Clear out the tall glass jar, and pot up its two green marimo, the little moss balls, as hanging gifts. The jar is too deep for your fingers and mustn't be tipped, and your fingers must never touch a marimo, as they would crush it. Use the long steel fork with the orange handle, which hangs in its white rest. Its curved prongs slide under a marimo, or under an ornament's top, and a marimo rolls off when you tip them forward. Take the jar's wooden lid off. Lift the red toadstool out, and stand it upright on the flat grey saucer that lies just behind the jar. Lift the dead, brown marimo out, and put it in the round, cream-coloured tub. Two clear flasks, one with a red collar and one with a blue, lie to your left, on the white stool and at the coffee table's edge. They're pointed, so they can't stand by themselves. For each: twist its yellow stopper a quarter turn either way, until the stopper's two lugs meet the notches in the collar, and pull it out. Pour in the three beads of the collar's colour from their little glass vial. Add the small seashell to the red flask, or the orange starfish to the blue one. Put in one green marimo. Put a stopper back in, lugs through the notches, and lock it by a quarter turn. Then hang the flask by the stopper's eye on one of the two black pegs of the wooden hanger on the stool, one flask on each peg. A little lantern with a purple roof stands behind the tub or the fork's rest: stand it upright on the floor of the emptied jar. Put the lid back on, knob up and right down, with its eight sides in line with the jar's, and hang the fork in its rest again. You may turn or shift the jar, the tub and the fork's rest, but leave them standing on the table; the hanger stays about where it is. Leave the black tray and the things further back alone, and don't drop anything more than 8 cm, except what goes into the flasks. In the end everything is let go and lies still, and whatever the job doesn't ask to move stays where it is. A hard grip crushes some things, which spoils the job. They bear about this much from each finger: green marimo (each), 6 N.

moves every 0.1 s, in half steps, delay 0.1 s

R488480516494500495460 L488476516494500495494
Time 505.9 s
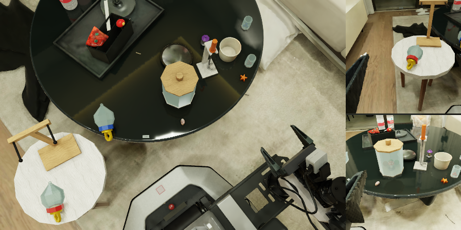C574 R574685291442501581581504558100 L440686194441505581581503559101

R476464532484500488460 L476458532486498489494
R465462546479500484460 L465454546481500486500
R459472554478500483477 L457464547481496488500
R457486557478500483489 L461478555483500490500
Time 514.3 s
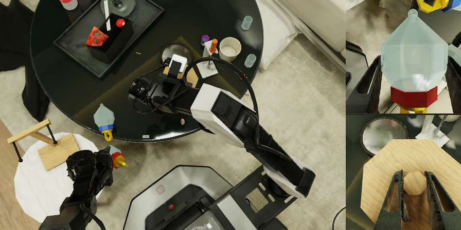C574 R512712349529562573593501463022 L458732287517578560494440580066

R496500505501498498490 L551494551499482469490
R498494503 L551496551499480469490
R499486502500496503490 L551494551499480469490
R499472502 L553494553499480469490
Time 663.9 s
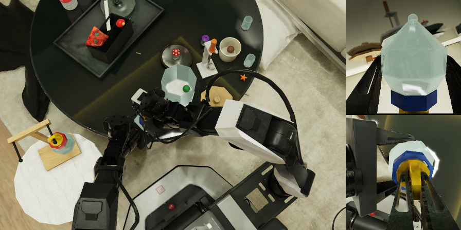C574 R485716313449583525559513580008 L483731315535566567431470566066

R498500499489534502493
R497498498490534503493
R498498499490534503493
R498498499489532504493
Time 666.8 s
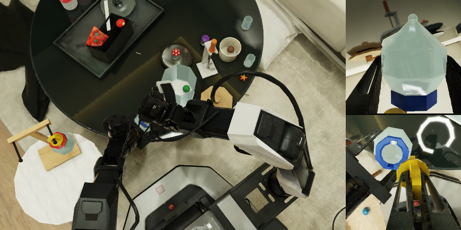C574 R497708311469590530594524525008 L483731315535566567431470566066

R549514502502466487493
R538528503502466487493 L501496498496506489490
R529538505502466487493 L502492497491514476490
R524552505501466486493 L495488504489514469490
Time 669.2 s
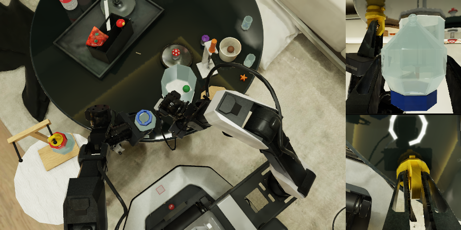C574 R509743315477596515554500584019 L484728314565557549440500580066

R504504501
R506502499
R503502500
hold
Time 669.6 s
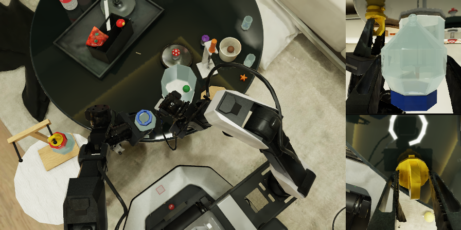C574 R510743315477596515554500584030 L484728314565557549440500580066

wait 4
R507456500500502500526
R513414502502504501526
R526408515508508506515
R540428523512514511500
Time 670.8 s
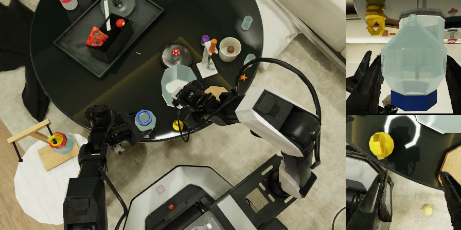C574 R521728319476595522562497578054 L484728314565557549440500580066

R558476546510518507500
R557478548510518507500
R556480552512518507500
R554482551512518507500
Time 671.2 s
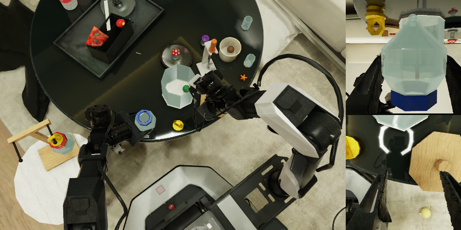C574 R534724329475591533572495569054 L484728314565557549440500580066

R553486553511518506500
R552488554510518507500
R549490557510518507500
R550492560511518506500
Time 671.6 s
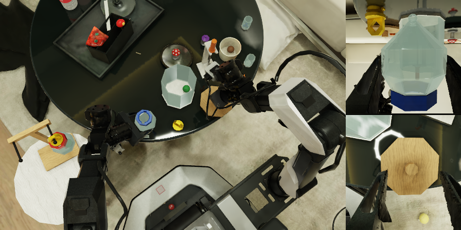C574 R544722339476587542580493560054 L484728314565557549440500580066

R547494561511516506500
R547498561508516506500
R544502561508516506500
R542502564508516506500
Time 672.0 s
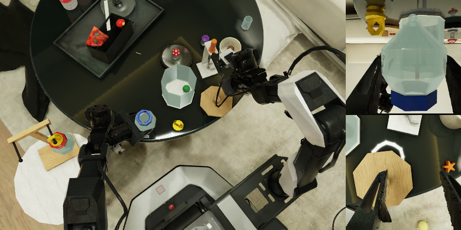C574 R552720351477583550586493551054 L484728314565557549440500580066

R539502567511516506500
R539504567509516504500
R537506568508516506500
R535506569508516506500
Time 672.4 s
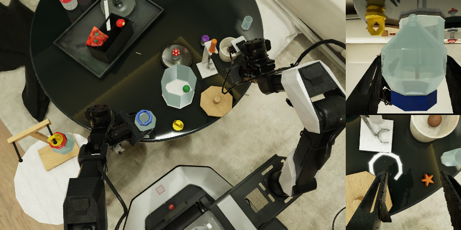C574 R560721363480579557591493541054 L484728314565557549440500580066

R534508571509516504500
R533510570509514504500
R533512570508514506500
R531514571508514506500
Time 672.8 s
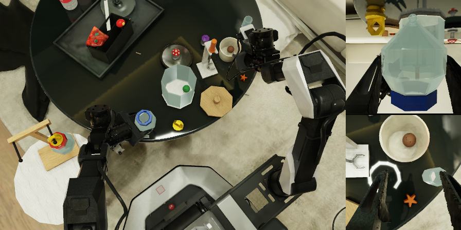C574 R566722376483575564594494532054 L484728314565557549440500580066

R529514572508514506500
R527516571508514506500
R527516571506514505500
R526518572506514505500
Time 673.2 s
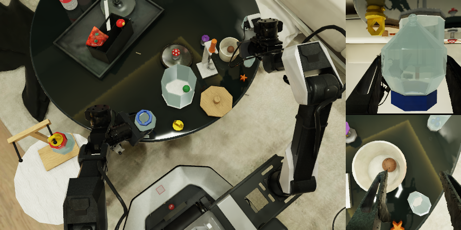C574 R572724389486571569597496523054 L484728314565557549440500580066

R525518574506512505500
R526520572508512503500
R521522566508512503500
R515522556505510504500
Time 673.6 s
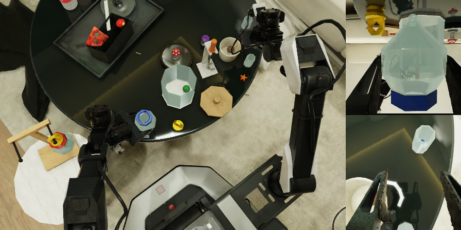C574 R576727403490567574599498515054 L484728314565557549440500580066

R509518547503508502500
R507510528
R503508522
R503508522502504501500
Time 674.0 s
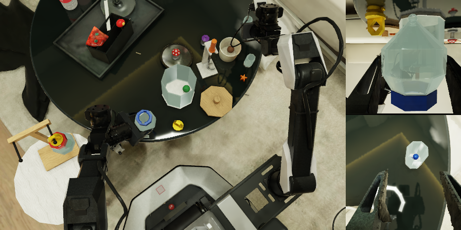C574 R578730410492565576599499511055 L484728314565557549440500580066

R505506526
R506508519502504501500
R504506518
R502504517502504501500
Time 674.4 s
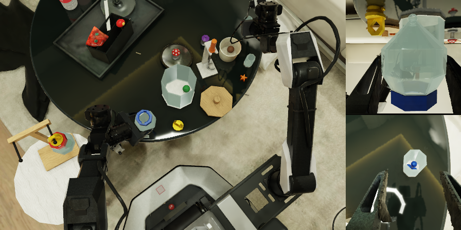C574 R579731414493564576600499510055 L484728314565557549440500580066

R502504517
R504504515502502501500
R503502510
R502500504
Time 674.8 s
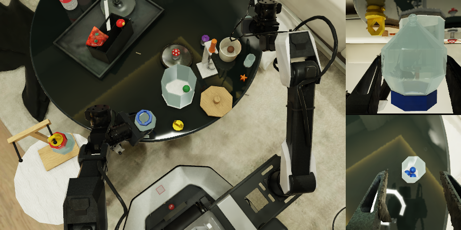C574 R579732416494564577600500509055 L484728314565557549440500580066

hold
R500496503
R500496503
R500496503
hold
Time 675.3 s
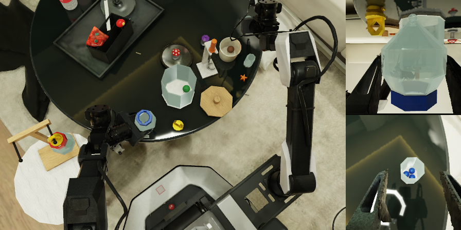C574 R579732417494563577600500508055 L484728314565557549440500580066

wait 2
R500522513500500500496
R500546523500498500500
R500566523
R501570518
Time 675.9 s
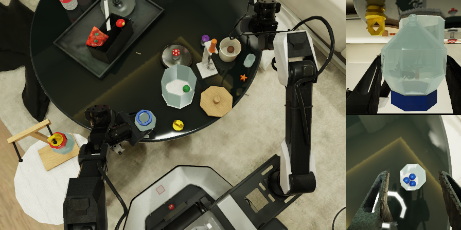C574 R579736420493563578600500508052 L484728314565557549440500580066

R499554512
R500536507
R500520503
R499508504
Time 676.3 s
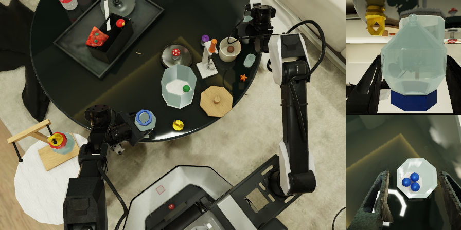C574 R579745421493564576600500508051 L484728314565557549439500580066

R499502502502498501467
R499498502502498501467
R500502500500498500479
R501502498500500500489
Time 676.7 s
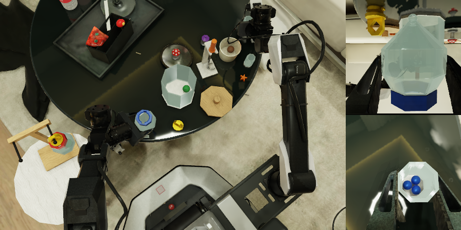C574 R579745422492563577600501509031 L484728314565557549439500580066

R501502498500500500488
R501502498500500500488
R498456496498498499490
R496410495
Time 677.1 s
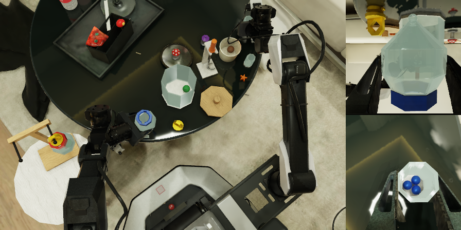C574 R579745422492564577600501509031 L484728314565557549439500580066

R480374487502488491490
R464356481508478486490
R453376472506474485490
R450402467502472484490
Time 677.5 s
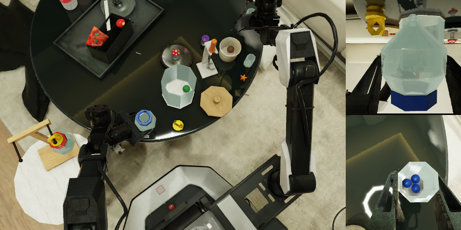C574 R577727418491566575598493518031 L484728314565557549439500580066

R451422468502474484490
R453432469501474486490
R449436469504474485490
R449434469504474485490
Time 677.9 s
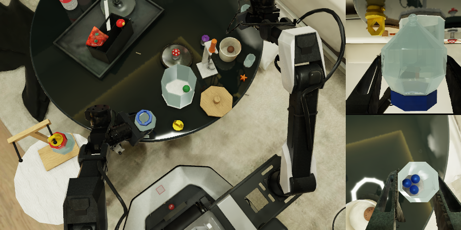C574 R568715411485568572592482536031 L484728314565557549439500580066

R446436469504472485490
R447438467502472484490
R444438468505470484490
R443438467506470485490
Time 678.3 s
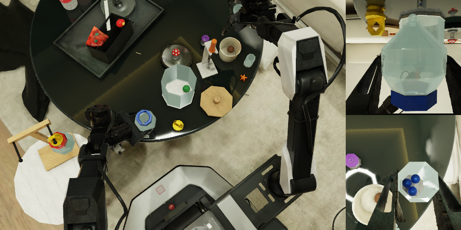C574 R560706404480571568581472552031 L484728314565557549439500580066

R441442465506470485490
R442444464505470484490
R442446464505468484490
R442448464506468485490
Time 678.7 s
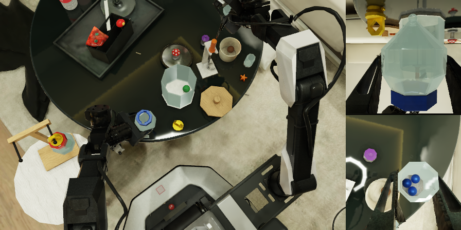C574 R551698398476572565566463565031 L484728314565557549439500580066

R442452461506468485490
R440454457506466485490
R438456456508464483490
R440456457508466483490
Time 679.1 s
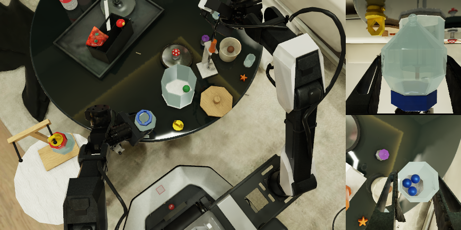C574 R540691390470574560542454578031 L484728314565557549439500580066

R440460457506466485490
R441462455508464483490
R441468455509464484490
R441470453508464486490
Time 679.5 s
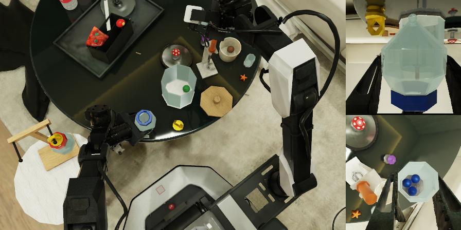C574 R529686381466577555515447584031 L484728314565557549439500580066

R443474452508464486490
R443476452508464486490
R445480453508464486490
R445482453509464484490
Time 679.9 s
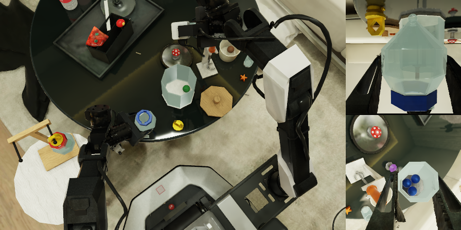C574 R520682372462578549489443582031 L484728314565557549439500580066

R445488453509464484490
R445494453508464486490
R448498453508464486490
R448498453508464486490
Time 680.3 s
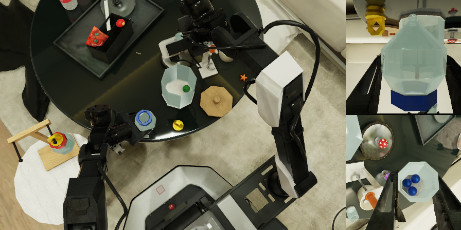C574 R510681363459580544463442572031 L484728314565557549439500580066

R449502451510464487490
R449504454508464489490
R453510452508464489490
R453508452508464489490
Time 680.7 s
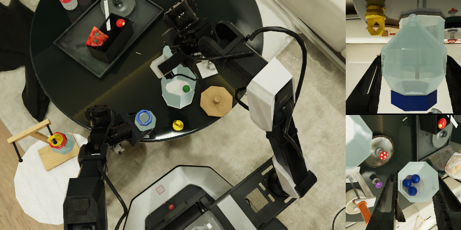C574 R502682354457582538441443557031 L484728314565557549439500580066

R455514451510462487490
R453514452510462487490
R456520452508464489490
R456524452508464489490
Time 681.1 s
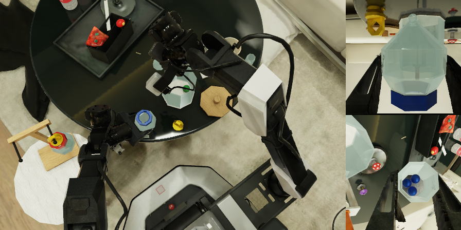C574 R495684347456584533425446538031 L484728314565557549439500580066

R459528454508462489490
R459528454510462490490
R461534455509464492490
R461538453507464490490
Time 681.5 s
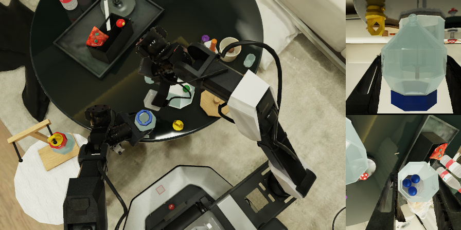C574 R487690337455585526413451511031 L484728314565557549439500580066

R462542454508462489490
R463548457510462490490
R467550465508466493490
R472548471505474494490
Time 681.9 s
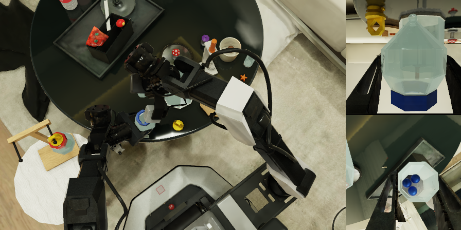C574 R481697331455587522410457488031 L484728314565557549439500580066

R478540479504480495490
R485524486502488497490
R488520489501490498490
R487516490503490500490
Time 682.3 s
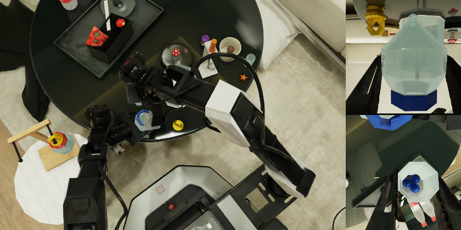C574 R477706327456588517412461474031 L484728314565557549439500580066

R488518489503490500490
R490516490501492498490
R490516490501492498490
R489514492503492500490
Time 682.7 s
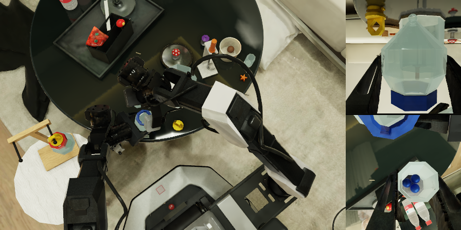C574 R476709326456589516413463468031 L484728314565557549439500580066

R489510492503492500490
R492512491501494498490
R493506492
R494500495
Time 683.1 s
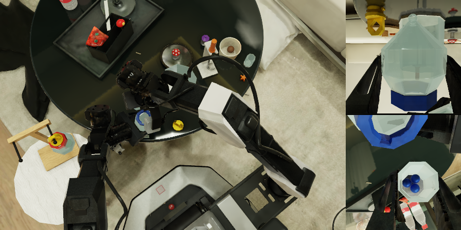C574 R475711325457589515414464465031 L484728314565557549439500580066

R495498496
R495496496
R497496498
R497494498
R497496498
R498496499
hold
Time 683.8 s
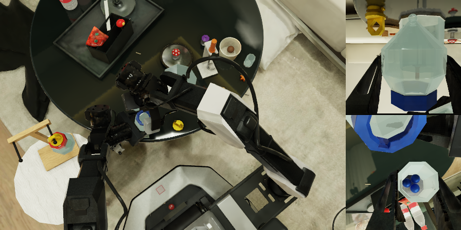C574 R475712325457589515414464464031 L484728314565557549439500580066

hold
hold
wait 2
R504504495508500506490
R507508490519500512490
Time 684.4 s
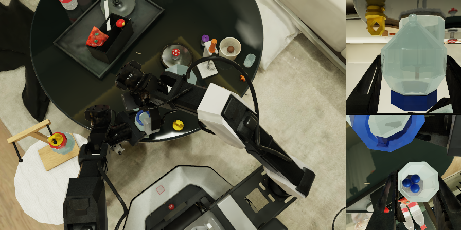C574 R474712325456588516414463464031 L484728314565557549439500580066

R515508484522498511490
R514504481520498513490
R511498488522500514490
R507494490522500514490
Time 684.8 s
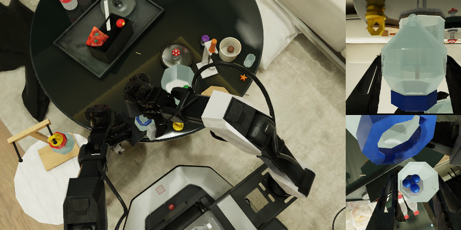C574 R475713323449582527417462459031 L484728314565557549439500580066

R505492494522500514490
R504490495522500514490
R505492494522500511490
R505492494522500511490
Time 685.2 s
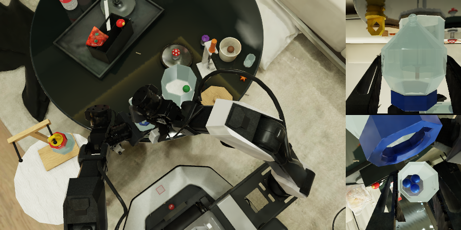C574 R476712323441570540422461452031 L484728314565557549439500580066

R503494492522500514490
R502494494522500514490
R505496494520500513490
R505496494520500513490
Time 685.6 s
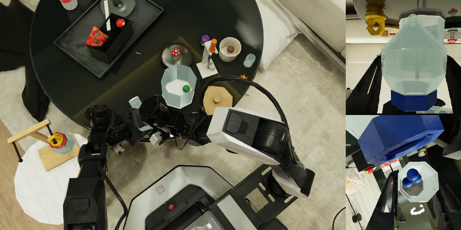C574 R476710322435556550425462446031 L484728314565557549439500580066

R505496494520500513490
R503500492522500511490
R504506495512500507490
R504512495
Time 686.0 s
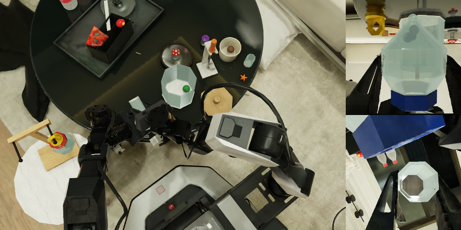C574 R477707321430543557429463441031 L484728314565557549439500580066

R501506498
hold
hold
hold
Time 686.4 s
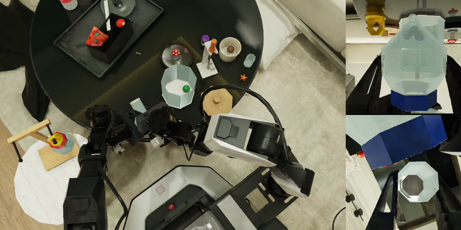C574 R477709321430542558429464440031 L484728314565557549439500580066

hold
hold
hold
R498498506487500490490
R496494509472500481490
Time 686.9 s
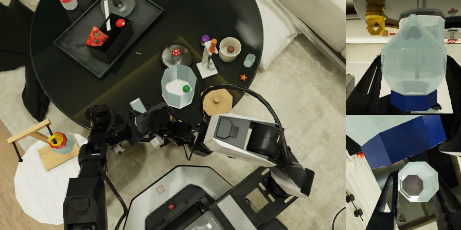C574 R477709321430542558429464440031 L484728314565557549439500580066

R492474521466502485490
R489458532467506487490
R497452548472514497490
R499444562480522507490
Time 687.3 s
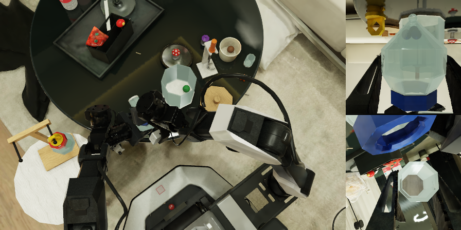C574 R476708322437563546423461449031 L484728314565557549439500580066

R505448569482528514490
R507452570484530515490
R513462572484530515490
R515466574482532517490
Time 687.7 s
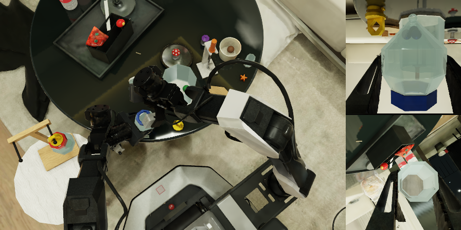C574 R477698335441565548419448471031 L484728314565557549439500580066

R519472574482532517490
R519474574482532517490
R522478574482534517490
R523480572484534518490
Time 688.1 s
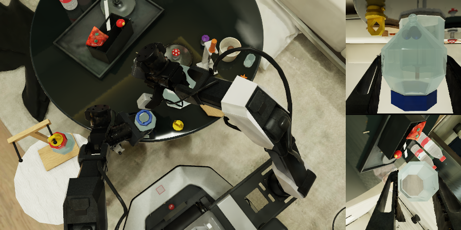C574 R480692348445565552423437497031 L484728314565557549439500580066

R527484571484532518490
R530488570484532518490
R533490570484532518490
R531492569484532518490
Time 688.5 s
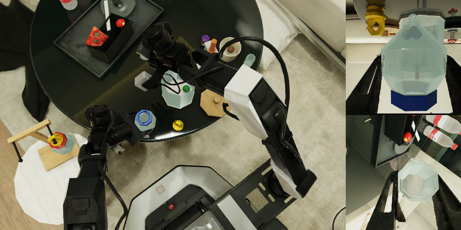C574 R485689360449565556433428521031 L484728314565557549439500580066

R535494567486532519490
R538496566484534521490
R542500564484534521490
R542500564486532519490
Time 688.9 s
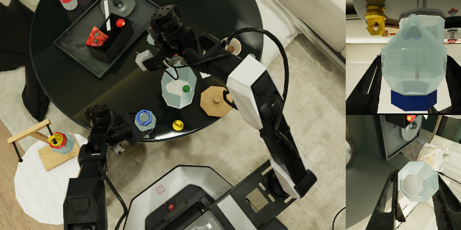C574 R490688371452565560449424541031 L484728314565557549439500580066

R544504561486532519490
R544504561487532520490
R548508559487532520490
R549510557487532520490
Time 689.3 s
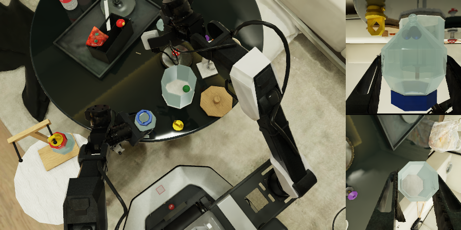C574 R499688383457564564474424559031 L484728314565557549439500580066

R552514554487532520490
R553516553487532520490
R556518552489534522490
R557518551489534522490
